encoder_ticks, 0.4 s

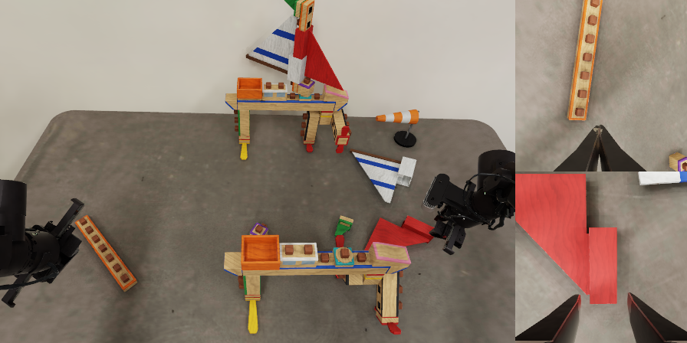R joints -16 109 83 -49 -13 -74, 407 -386 70, 27 14 -95, 83 -53 16, 36. L joints 8 64 60 -56 6 -51, 273 321 182, 48 -2 -88, 74 -53 42, 0. Camera 6 11 716, 65 0 -76, 2 -100 1
1864,3285,2994,1495,1901,1207,36,2141,2774,2733,1410,2113,1463,0

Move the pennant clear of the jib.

1922,3320,3097,1398,1926,1432,46,2141,2774,2733,1410,2113,1463,0
